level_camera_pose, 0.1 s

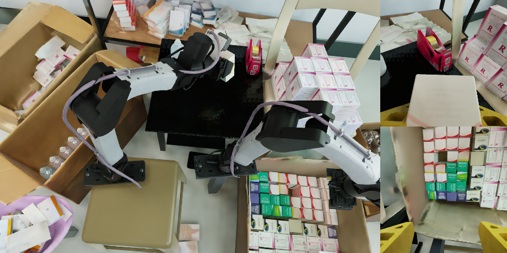R 460 810 162, 12 98 13, -7 14 -99, 59. L 138 717 566, 71 47 53, 68 -23 -70, 38. Camera 1202, 3 91 41, 100 -3 0
R615702290512598513493514401059 L535679391571547553568477430038

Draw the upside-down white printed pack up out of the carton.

R616711286505599510492510401060 L536677391568547556568487428033
